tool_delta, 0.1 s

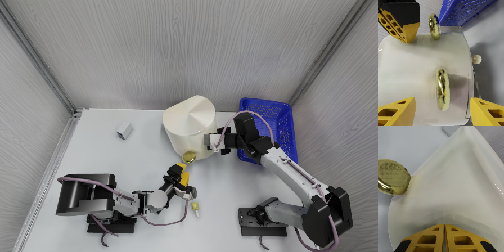R 98 731 368, -74 59 32, -5 -53 85, 0. L 4 790 257, 61 11 79, 23 93 -30, 49. Camera 930, 2 86 51, 100 -3 0

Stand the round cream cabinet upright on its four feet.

R500500500500500500500 L479500505508487505501
